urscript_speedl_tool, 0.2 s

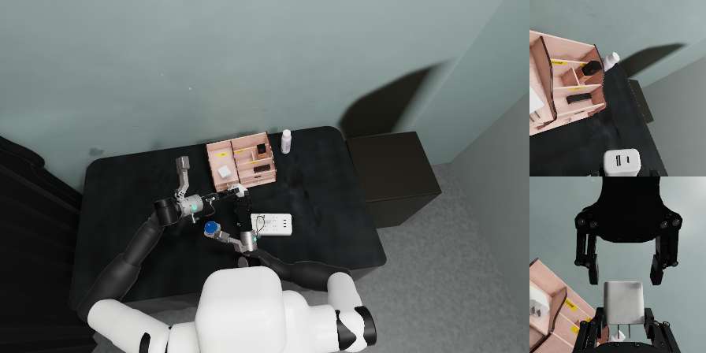R -107 1030 439, -12 -39 91, 68 -70 -21, 48. L -144 994 435, 69 52 50, 68 -71 -21, 62. Camera 1240, -2 89 45, 100 2 0

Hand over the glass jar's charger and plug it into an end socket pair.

speedl(in_tool([0.000, 0.000, 0.000, 0.00, 0.00, 0.00]), a=5) # right
rq_move(247) # right
speedl(in_tool([0.000, 0.001, 0.031, 0.00, 0.00, 0.00]), a=5) # left
rq_move(36) # left
